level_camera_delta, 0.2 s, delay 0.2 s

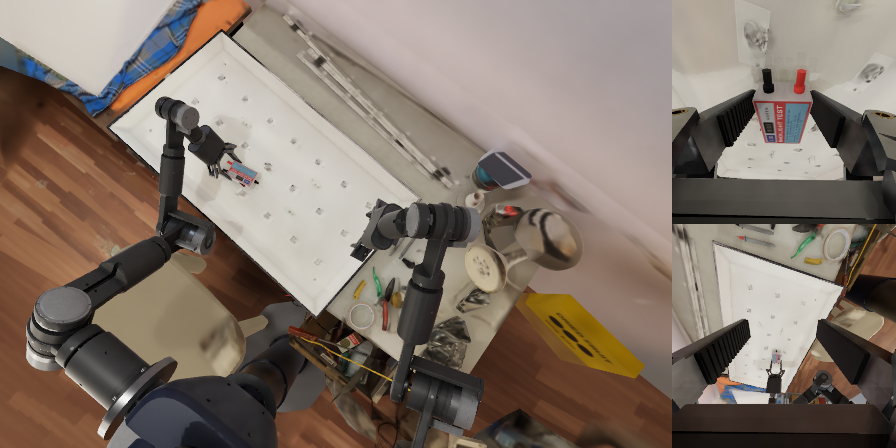R 59 933 155, -19 97 11, -44 1 -90, 73. L -340 1258 414, 27 95 -18, 45 3 89, 56. Camera 1317, 0 98 18, 100 0 0

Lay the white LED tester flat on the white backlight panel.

R501503500500500500501 L500504500499500500459
